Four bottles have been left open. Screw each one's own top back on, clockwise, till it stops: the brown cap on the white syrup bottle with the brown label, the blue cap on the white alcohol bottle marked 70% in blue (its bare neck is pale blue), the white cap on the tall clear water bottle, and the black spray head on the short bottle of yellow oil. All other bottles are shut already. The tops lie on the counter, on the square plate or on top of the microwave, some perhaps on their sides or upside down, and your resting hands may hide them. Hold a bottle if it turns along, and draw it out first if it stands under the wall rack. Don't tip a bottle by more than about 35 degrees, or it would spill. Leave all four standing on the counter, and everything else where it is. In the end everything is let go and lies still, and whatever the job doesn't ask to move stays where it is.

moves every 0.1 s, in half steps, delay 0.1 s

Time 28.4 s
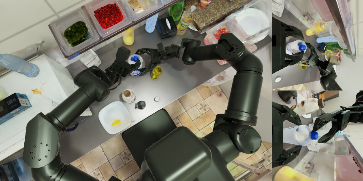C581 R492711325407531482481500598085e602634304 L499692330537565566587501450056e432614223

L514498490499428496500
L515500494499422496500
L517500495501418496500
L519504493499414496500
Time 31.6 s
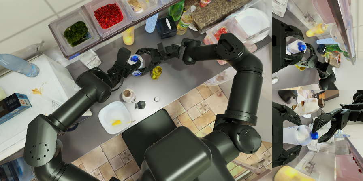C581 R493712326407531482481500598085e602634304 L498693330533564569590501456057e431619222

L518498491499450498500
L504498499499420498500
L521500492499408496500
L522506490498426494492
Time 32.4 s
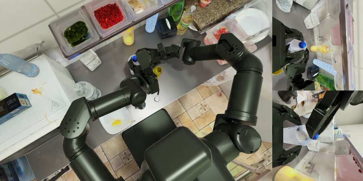C581 R493712326407531482482500598085e602634304 L499693329472564571593500537032e445632235

L508504500499536498489e460470473
R499500496 L507504496500566500489e430450448
R498500494 L507504494500590500489
R498498494 L501502489498592501490
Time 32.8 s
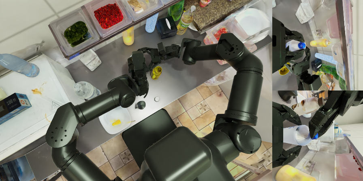C581 R493712326407531483482500598086e602634304 L500693330506563577600499493033e437626229

R499498496 L499504488497588503490
L496504491497582503490
L494502491498580501490
R501500504 L492504494498580501490
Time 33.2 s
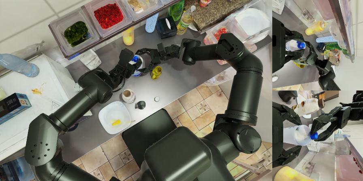C581 R493712325407531482481500598085e602634304 L502693329545563563581500442033e431619223

R502500508 L493504496499580502490
R502500508 L494504500499560504490
R502502506 L494506502499540502490
R503502503 L497506503500518500490
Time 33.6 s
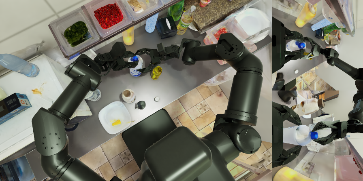C581 R492711325407531482481500598085e602634304 L502693327569564533543500410032e435620227

L497506503
L498506499
L498506499
L498506499
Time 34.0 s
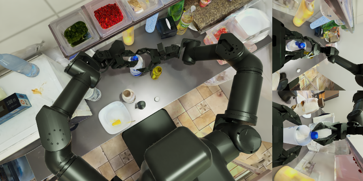C581 R493711326407531482481500598085e602634304 L502693328571564530539500408031e437621229

L498506499
L498504499
L498504499
L498504499
L498504499
L498504499
L498504499
L498504499
R500500500500500500514 L498504499498500501528
R500500500500500500511 L496504499498500501528
R500500500500500500509 L498502501500500500523
R502508499499500496505 L505490503502500499509
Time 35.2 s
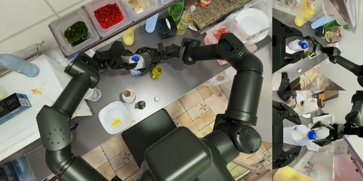C581 R492710326406530482481499598092e602634304 L501695327570565529539499408052e437622229

R502510499 L507488502
R502506499 L505490503
R502506499 L502492501
R502506499 L502496501
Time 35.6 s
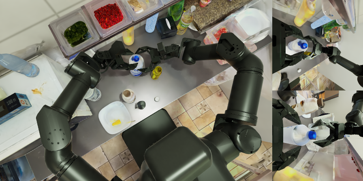C581 R492710326406530482481500598095e602633304 L501695327570565530539499408058e437621229

R501504498 L501496502
hold
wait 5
L500486500
L500472500
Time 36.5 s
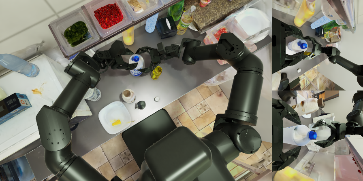C581 R492711326407531482481500598095e603633304 L501693328570565530539500408058e437620228

R513496503 L502450475507512504500
R526492505 L503436450514522507500
R553482513 L518460412525538518500
R573474516 L535496383535552530500
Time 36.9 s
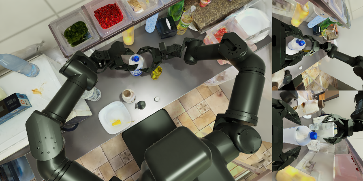C581 R496710326407531482481500598095e605632303 L502684321570566527528509404058e434614225

R563450519505498505500 L556532377536562540500
R545428515508494508500 L565548387535562547500
R488402501517484510500 L572570404536560550500
R444388490525476510500 L573586415539560552500e544464532
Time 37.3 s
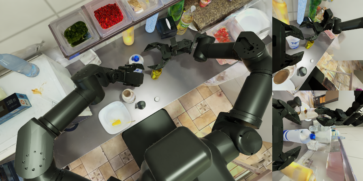C581 R506698328407530478475494597095e612626301 L515693297555581520474539411058e434605222

R404402459526468505500 L568604436537544546500e554488548
R389424440525464500500 L568614453536530540500
R386460421517466495500e425476520 L558614462523504525500
R384480415513470494500e418486518 L550608468511484511500e547588562
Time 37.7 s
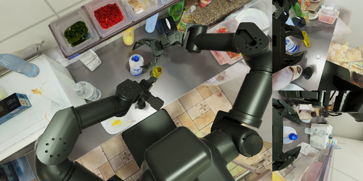C581 R490686319413534465457481588095e604620303 L526710291537587532447548430058e444604230

R383496411507476494500 L535596468491458496500e516630543
R383504411502480493500 L544582455476440481500
R381502418492488494500 L531562453464430472500
R378500423486494495500 L524550448454430467500
